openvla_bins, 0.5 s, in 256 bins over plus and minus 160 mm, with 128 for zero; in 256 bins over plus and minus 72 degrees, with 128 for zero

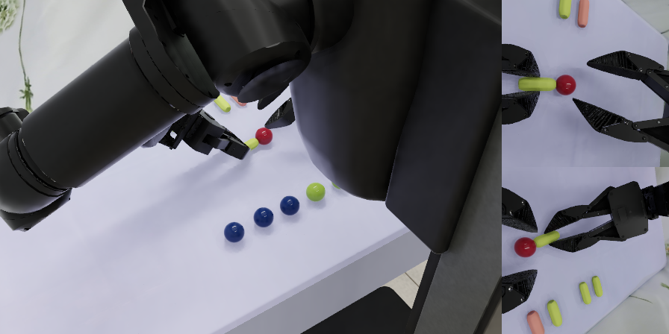R 27 -98 1175, -66 63 40, -23 -69 69, 52. L -16 -38 1181, 55 21 81, 62 55 -56, 17. Camera 823, 0 -71 -70

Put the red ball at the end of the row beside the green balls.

129 130 125 128 125 126 147 128 128 128 128 128 128 20
